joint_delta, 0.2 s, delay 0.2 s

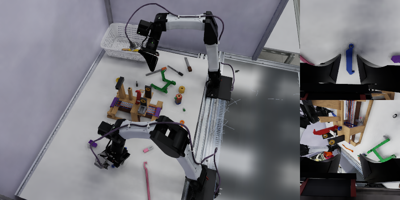R joints 4 106 99 -70 -45 7, 349 -154 207, 12 72 -68, 10 -69 -71, 60. L joints -8 116 81 -50 -30 -81, 390 305 23, 14 49 -86, 97 -26 1, 49. Camera 126 621 1074, 16 -55 -82, -96 -28 -1

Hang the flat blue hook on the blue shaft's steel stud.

R500500500500500500501 L500505500504501501459
